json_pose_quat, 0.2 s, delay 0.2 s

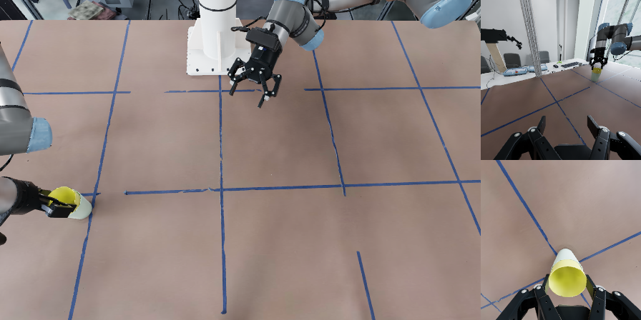R 652 -432 111, -20 11 -97, -51 -86 1, 77. L 400 68 191, 75 -44 -50, -51 -86 -1, 88. Camera 864 6 806, -41 6 -91, 6 100 4
{"right": {"position": [0.652, -0.432, 0.111], "rotation": [0.027, -0.958, 0.263, 0.109], "gripper": 0.077}, "left": {"position": [0.400, 0.068, 0.191], "rotation": [0.128, 0.836, -0.230, 0.481], "gripper": 0.088}}

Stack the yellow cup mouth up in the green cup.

{"right": {"position": [0.651, -0.432, 0.111], "gripper": 0.088}, "left": {"position": [0.400, 0.069, 0.192]}}
